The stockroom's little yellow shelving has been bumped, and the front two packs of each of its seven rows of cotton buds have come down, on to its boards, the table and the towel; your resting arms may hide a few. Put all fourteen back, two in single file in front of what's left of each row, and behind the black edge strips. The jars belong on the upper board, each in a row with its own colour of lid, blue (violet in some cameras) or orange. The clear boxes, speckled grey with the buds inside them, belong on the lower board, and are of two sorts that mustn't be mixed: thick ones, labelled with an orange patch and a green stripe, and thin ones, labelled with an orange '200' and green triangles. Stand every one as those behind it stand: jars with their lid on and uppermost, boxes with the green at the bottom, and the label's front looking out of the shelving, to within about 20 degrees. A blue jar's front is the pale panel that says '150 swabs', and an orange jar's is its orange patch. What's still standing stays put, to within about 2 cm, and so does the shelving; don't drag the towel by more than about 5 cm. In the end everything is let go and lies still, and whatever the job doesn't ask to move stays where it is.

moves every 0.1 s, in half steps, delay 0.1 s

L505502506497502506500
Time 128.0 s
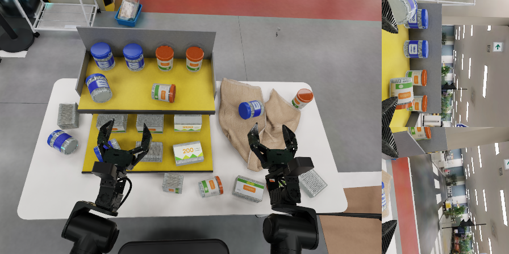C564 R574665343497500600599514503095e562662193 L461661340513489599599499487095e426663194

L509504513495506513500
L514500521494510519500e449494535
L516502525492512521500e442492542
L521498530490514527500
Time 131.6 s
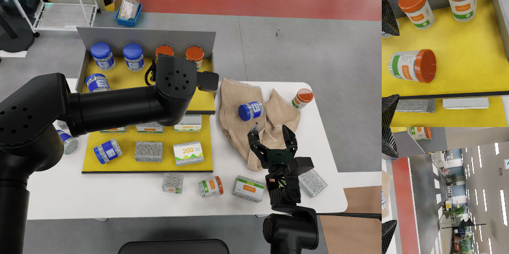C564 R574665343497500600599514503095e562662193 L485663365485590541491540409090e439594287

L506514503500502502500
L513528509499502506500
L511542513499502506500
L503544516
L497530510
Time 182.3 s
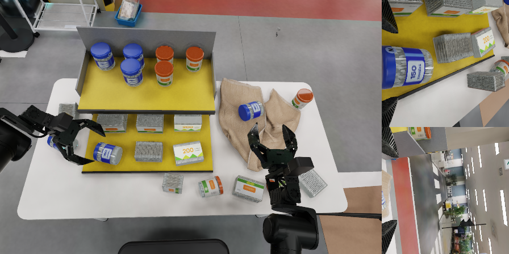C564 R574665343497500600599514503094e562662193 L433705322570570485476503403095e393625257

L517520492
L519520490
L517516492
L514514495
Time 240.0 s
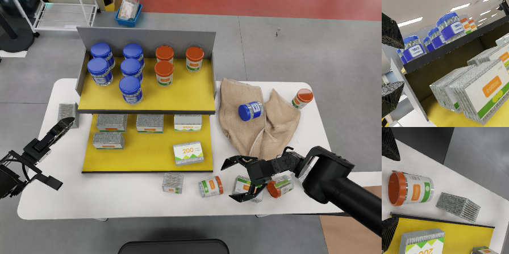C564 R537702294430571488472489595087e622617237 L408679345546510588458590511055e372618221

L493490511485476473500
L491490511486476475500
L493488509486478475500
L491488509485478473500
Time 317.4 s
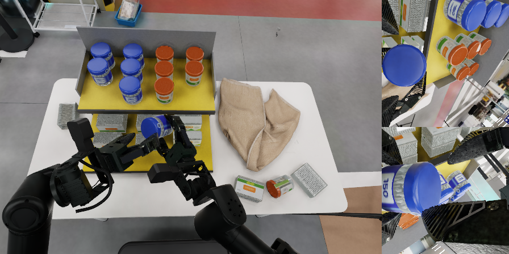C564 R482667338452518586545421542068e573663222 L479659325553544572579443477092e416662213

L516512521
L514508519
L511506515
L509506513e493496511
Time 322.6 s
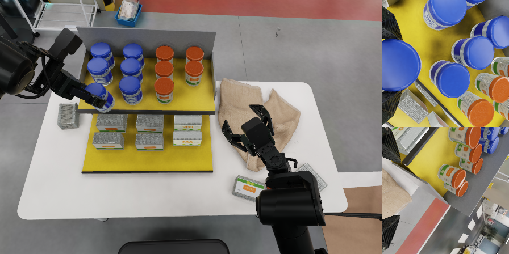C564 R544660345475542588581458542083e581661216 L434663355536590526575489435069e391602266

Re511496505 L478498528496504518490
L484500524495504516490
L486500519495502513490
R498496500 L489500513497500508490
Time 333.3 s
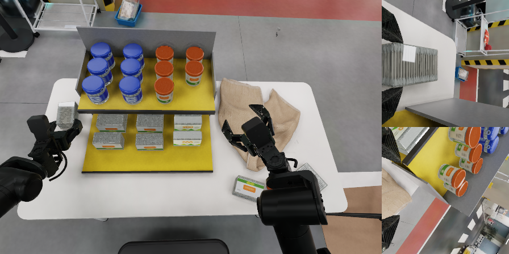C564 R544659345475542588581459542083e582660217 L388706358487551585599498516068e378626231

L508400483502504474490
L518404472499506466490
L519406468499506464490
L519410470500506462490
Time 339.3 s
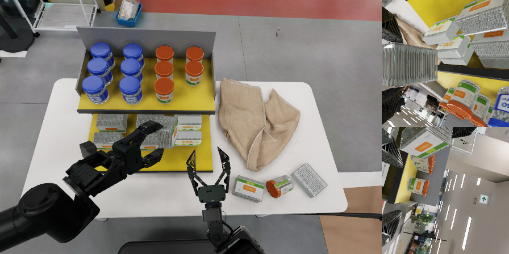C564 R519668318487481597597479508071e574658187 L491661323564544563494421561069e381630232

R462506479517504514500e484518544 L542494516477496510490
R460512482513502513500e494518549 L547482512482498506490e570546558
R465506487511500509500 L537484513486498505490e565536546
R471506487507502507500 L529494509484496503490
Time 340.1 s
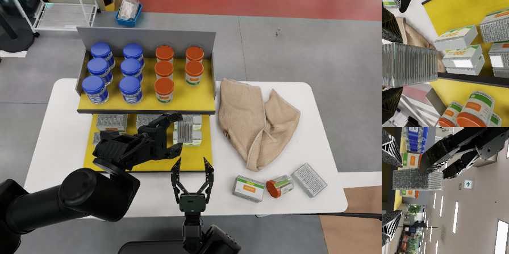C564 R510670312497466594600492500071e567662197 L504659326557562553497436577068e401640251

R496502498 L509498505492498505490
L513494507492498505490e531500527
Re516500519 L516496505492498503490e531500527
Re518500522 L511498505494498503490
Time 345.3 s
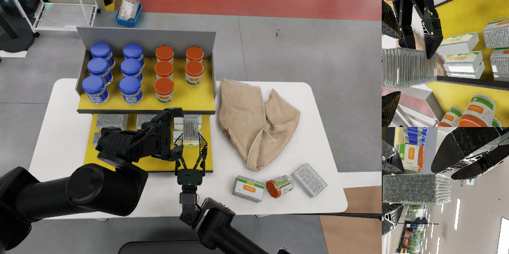C564 R509670331500467594600493497045e571663222 L503654323554568549499443582083e404637257

L457464488
R496494500504498496490e512496517 L452480502504502504500
R494490499505496493490e516494521 L439492512505506506500e458496460
R496490500505496491490 L423496519503504510500e455496452
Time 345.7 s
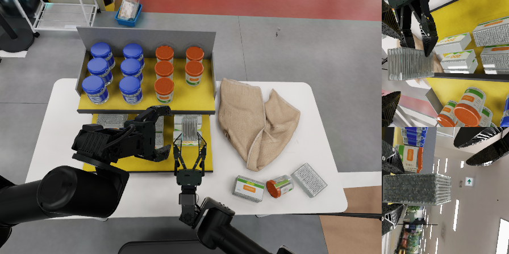C564 R508669331499465594600492498045e571663223 L495650322554569548503441581083e397634254

R498494500503498494490 L445498517501500506500
R494488501505496491490 L448500521503502506500
R492484501509494489490 L438508522503504508500
R492482501511494487490 L421508531505502510500e468494457
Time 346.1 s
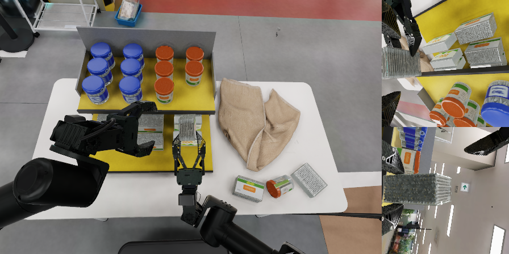C564 R506667331494462592599486501045e574662225 L484650325552571547509441580083e390632247

R494488501507496489490 L446506521503502506500e487506467
R494490501507494487490 L446510519503502506500
R488484499511490485490 L436510522505504508500
R490482501512490483490 L422510529505504510500
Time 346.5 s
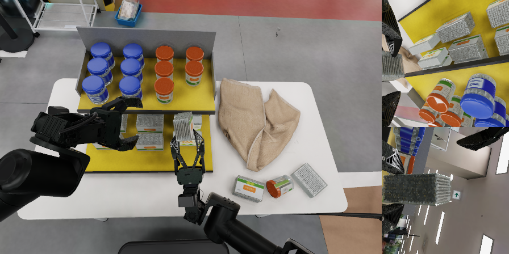C564 R504663330484456589597476505045e577661227 L470652329550573547516439578083e385631239

R494486501509494487490 L444508521503502508500e496508478
R494488501509494487490 L444508519503502508500e500516478
R488486497513492485490 L441512517503504506500
R488486499514492483490 L422514523505502508500
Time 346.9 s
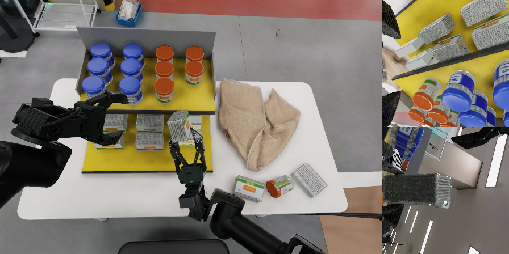C564 R501661330476452585594467508045e579660229 L461654332548574547521438576083e382630235

R494492501509494487490 L443510517505502506500
R494494501509494487490 L443510515503502506500e501508484
R490492499513492485490 L437510516505504508500e503512484
R490490499514492483490 L424512521505502508500
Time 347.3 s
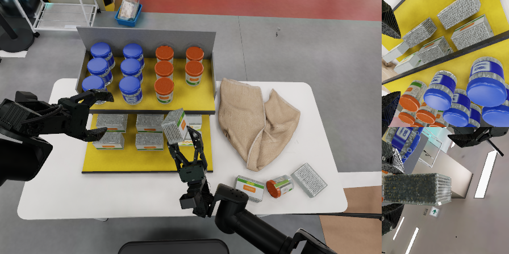C564 R499659329467449579590457510045e582658232 L449656336546575548527437573083e379628231

R496494500509494487490 L445510515503502506500
R494496501511494487490 L443508513505502506500
R488494497514490483490 L437510512507504505500e499504488
R490494499514490483490 L427512515505502506500e503508490
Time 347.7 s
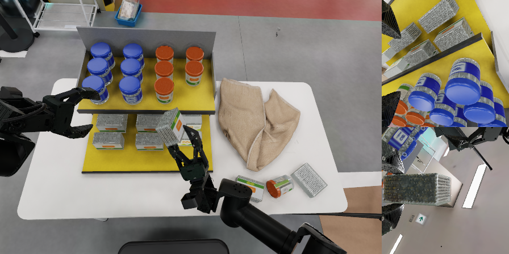C564 R496657328457446572584447511045e584656235 L437658338544575549532436570083e378626229

R490494499518490478490 L433512512505502506500
R484496495522486474490 L431510512505504508500
R484496495523486472490 L455506508
R486498497523486472490 L482500506e508514501
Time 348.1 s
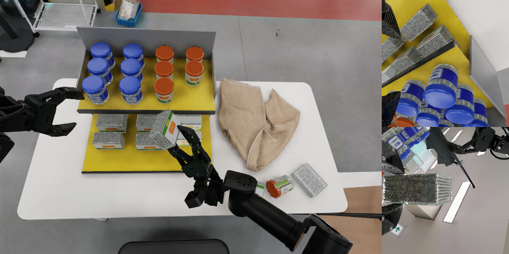C564 R491656327439445558571430509045e587652241 L423661340542576549537436567083e377626227

R486502495523486472490 L500494502e512522503
R488506497526486474490 L500496502
R487508495524484474490 L498498502
R490508497524486474490
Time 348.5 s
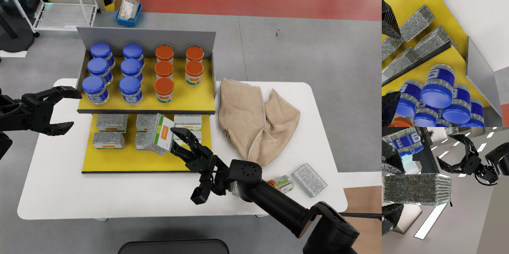C564 R487657324423450540555417503045e589648248 L424660341542576550537436567083e378628227

R490510497524486474490
R490512497524486474490 Le510516501
R490512499524484474490 Le510516501
R490512499524484474490
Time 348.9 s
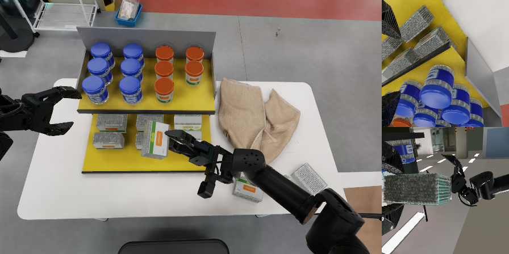C564 R484660322412460525540409495045e590644254 L424660341542576550537436567083e379629228

R490510499526486474490
R490510497524486474490
R490512497524484474490
R490512497524484474490
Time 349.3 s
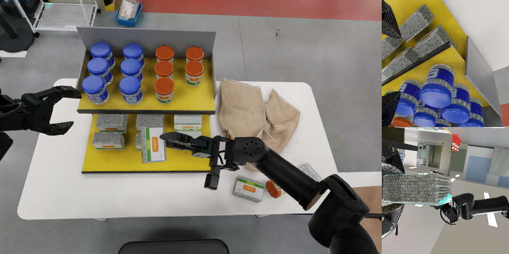C564 R481664320403477506521404480045e590637262 L424660341542576550537435567083e379629228

R488512499524484476490
R486512497524484476490
R486512499524484476490
R486512497524484476490
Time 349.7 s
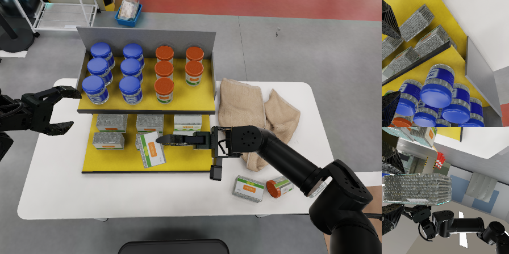C564 R479667319400494494508406467045e588632267 L424660341542576550537436567083e379630228

R484512497524484476490
R486512495526482476490
R484510495526482476490
R484512495524482476490
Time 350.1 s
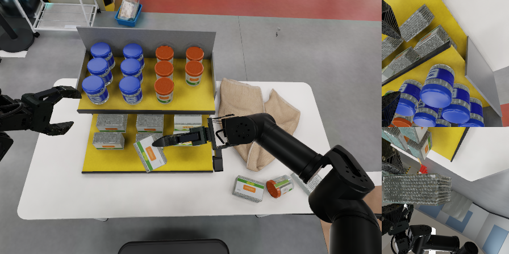C564 R476672319403518482494414449045e586625273 L424660341542576550537436567083e380630228

R484512495524482476490 Le506508499
R484514495524484476490 Le506510499
R484512495524482476490
R486514495524482476490
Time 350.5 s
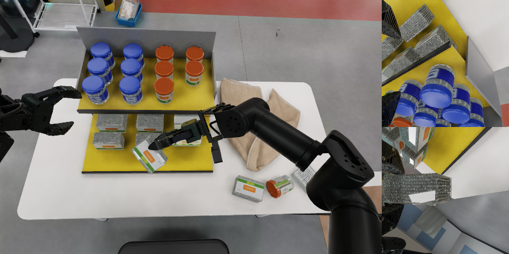C564 R474677318411539475486426434045e582619278 L424660341542576550537436567083e380631228

R484512497526482476490
R484514495524482476490
R483514494524482476490
R483516494524482476490
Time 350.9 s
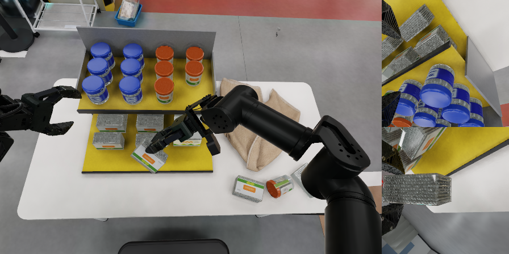C564 R472681318422557474482440422045e577614282 L424660341542576550537436567083e380631228

R483516494524482476490
R484516495526482478490
R486516495526480478490
R487518493524482476490
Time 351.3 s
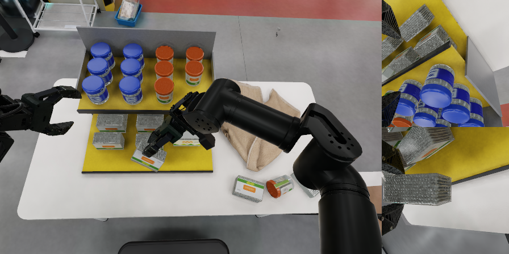C564 R469685317437574477484459410045e570609286 L424660341542576550537436567083e380631228

R485516493524482476490
R485516493524480476490
R486516495524482476490
R485516493522484480490e454492504
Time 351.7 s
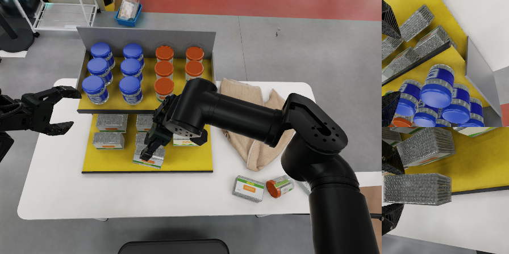C564 R467690317456589486490480402045e560604288 L424660341542576550537436567083e380631228

R489510493515488487490e470498501
R489508493511490489490
R492512497515490487490
R491510495515490487490
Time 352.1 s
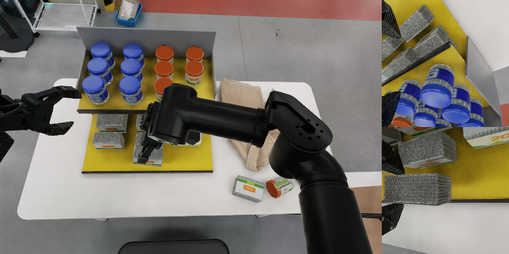C564 R466692317466594494497492400045e553602289 L424660341542576550537436567083e380631228

R493510493513490487490
R494508497513490487490
R496504496507494493490
hold
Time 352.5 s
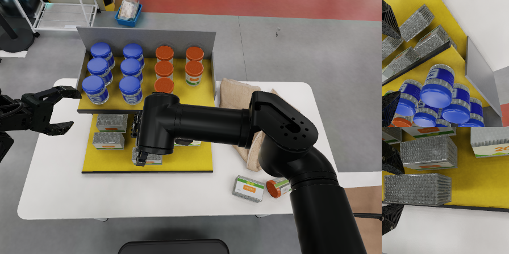C564 R465694316474596499502500400045e548601289 L424660341542576550537436567083e380631228

hold
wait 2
R502514498496500502490
R504524496496502504490
R506528495
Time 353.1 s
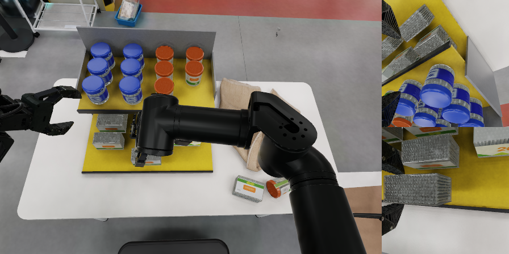C564 R465695316473596499502500400045e548601288 L424660341542576550537436567083e380631228

R504522496
R498518496498500500490
R500518500
R498514498
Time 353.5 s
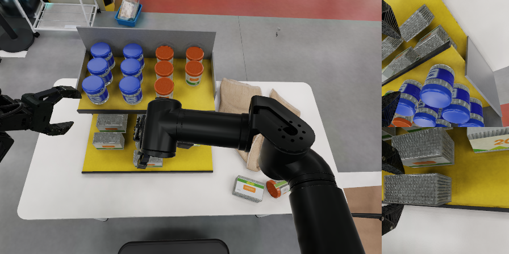C564 R466699316473596499501499400045e549604288 L424660341542576550537436567083e380631228

R498514496
R496514498
R498512500498500502514
R498508500498500502510e502518496
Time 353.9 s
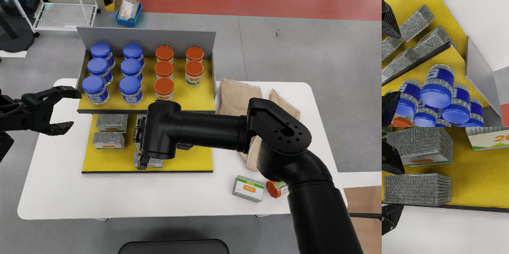C564 R465702315472596498501498400046e548606288 L424660341542576550537436567083e380631228

R500504500500500500509e502516496
R497502494
R498500496
hold
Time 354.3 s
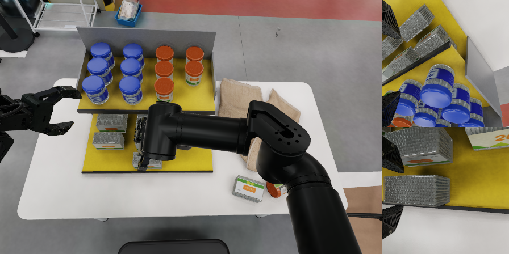C564 R465702316472596498501498400054e549607287 L424660341542576550537436567083e380631228

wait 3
R506480499
R512460499
R525440506500506502500
R535434507500510504500
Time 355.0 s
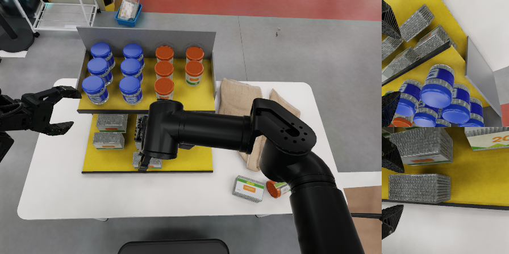C564 R468696315472596498500498400054e554606288 L424660341542576550537436567083e380631228

R553452507499522508507
R567472504497534510507
R574496499495538511510
R570504498495538513507
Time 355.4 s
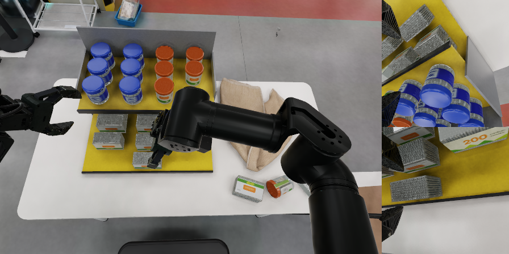C564 R479689316466594503480496402061e568608286 L424660341542576550537436567083e380631228

R570512496495538513508e591532467
R572514495495538511505e589522464
R576516499495538509507
R570516496495538511505
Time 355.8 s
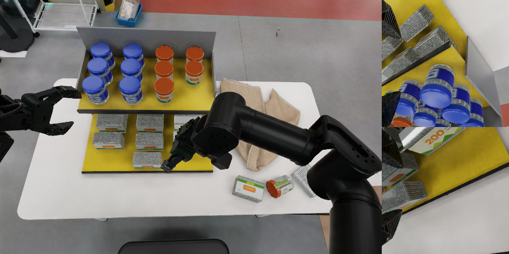C564 R493692315461591510456491411069e585615278 L424660341542576550537436567083e380631228

R570516494495538509507
R570516492495538509505
R568514492497538506507
R569514490495540507505
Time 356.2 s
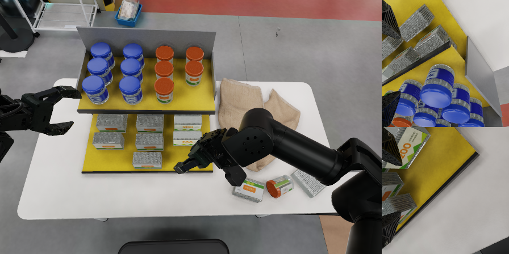C564 R506694314459589519434486426076e599619268 L424660341542576550537436567083e380631228

R565512488495538507507
R567514490494538505505
R563512488494538505507
R565510488494540505505
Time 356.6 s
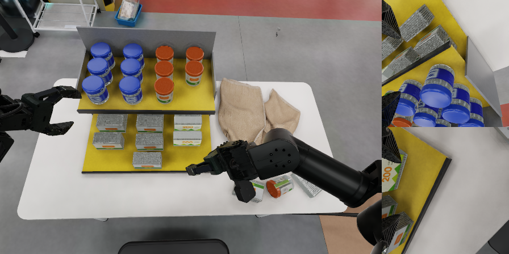C564 R518696312461588527417480448083e610620256 L424660341542576550537436567083e380631228

R565508486494538503506
R565508486494538503500
R561508486494538503500
R563508484494538501500
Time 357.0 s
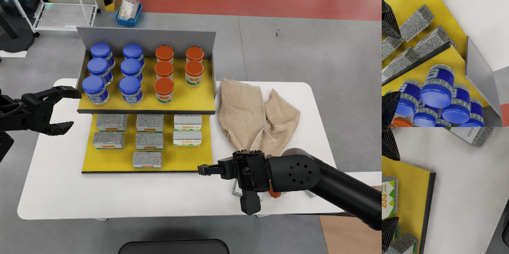C564 R530697310467588534407476474088e618617245 L424660341542576550537436567083e380631228

R563506482494538501500
R563506482494538503500
R563506482492538503500
R563506482492538503500
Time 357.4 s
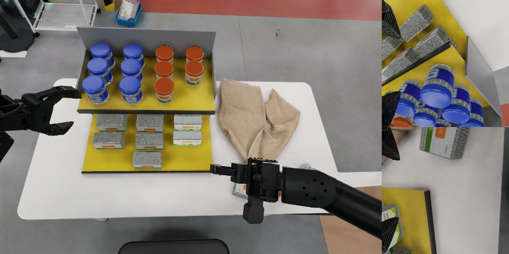C564 R540698308475589538404473498089e623613237 L424660341542576550537436567083e380631228

R561504482494538501500
R562504478494538501500
R560504478494538503500
R564506476494538503500
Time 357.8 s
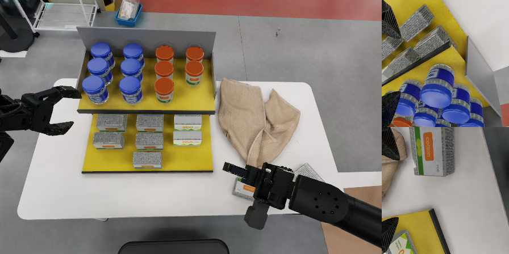C564 R552698305484590541408472526089e627608231 L424660341542576550537436567083e380631228

R564506474494536503500
R562506474492536503500
R564504474494538501500
R564504476494538501500
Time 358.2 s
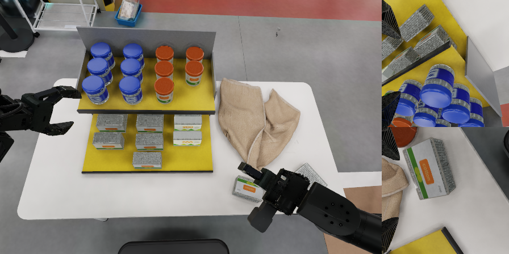C564 R565699302493591541419471551089e629601226 L424660341542576550537436567083e380631228

R562506470494538503500
R564502474496538502500
R562504470494536503500
R558504475496532502500
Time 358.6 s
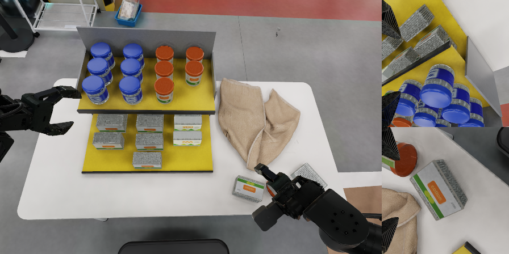C564 R577699297502592538437472572089e630595223 L424660341542576550537436567083e380631228

R539502482498522502500
R531502483498518502500
R529500485498518502500
R529500487498516500500
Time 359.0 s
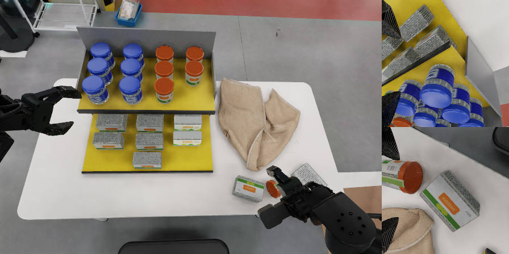C564 R586700293507593536452472583089e631591221 L424660341542576550537436567083e380631228

R523500492498512500500
R514500495500508500500
R512498497500506500500
R512500495500506500500
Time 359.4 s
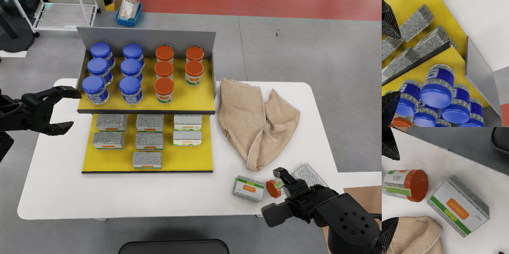C564 R589700292509593535457472586089e631590220 L424660341542576550537436567083e380631228

R516500497500508500500
R514500495498510500500
R514498495500510500500
R508498497e500488504
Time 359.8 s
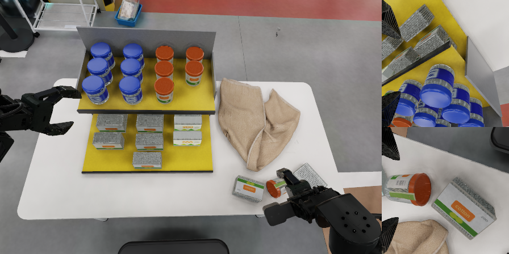C564 R592700291511594534463472589089e631589220 L424660341542576550537436567083e380631228

R504500498e498488504
hold
hold
hold
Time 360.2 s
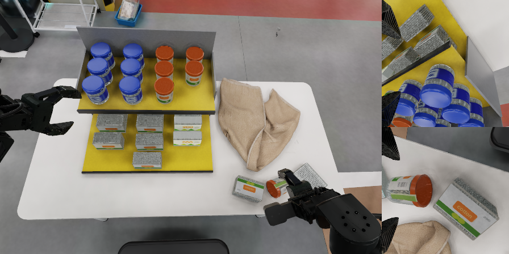C564 R593700290511594534464472589089e631588221 L424660341542576550537436567083e380631228

hold
R499514506502500502500
R495530511506500503500
R497544512504500504500
R499546508502502504500
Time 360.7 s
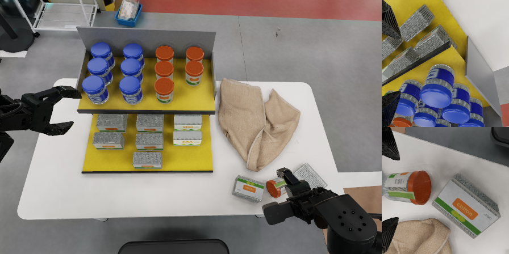C564 R592703292510593537464469588089e631591221 L424660341542576550537436567083e380631228

R501530508
R500526504
R503526508
R501526506
